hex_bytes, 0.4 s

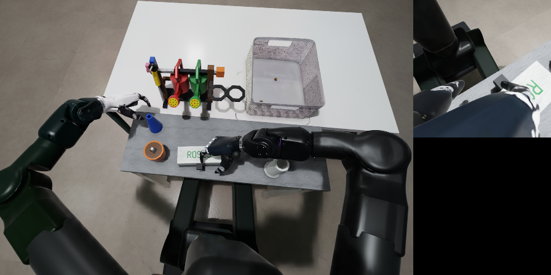R 4 618 133, -38 75 -55, -80 4 60, 53, tips -15 73 175, -16 143 183, -23 96 122, -42 99 120, -60 102 115. L -242 610 344, 47 87 -14, 30 -1 95, 51, tips -4 89 170, -7 155 180, 4 105 117, 24 109 118, 42 111 116. Camera 717, -1 93 36, 100 1 0

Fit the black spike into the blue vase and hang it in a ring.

8008008008008008006158008008008008008008008008008008008008008008008057FE82D80080080062E800800800800800800800800800800800800800800800
